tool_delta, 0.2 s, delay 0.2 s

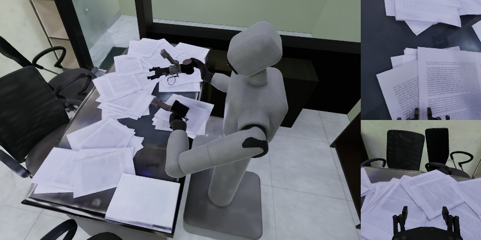R -188 839 1161, -97 25 7, 6 -4 100, 71. L -28 974 859, -14 88 45, 46 -34 82, 17. Camera 1005, 1 74 67, 100 -1 0

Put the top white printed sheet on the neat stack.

R500500500500500500500 L499500505500500500501
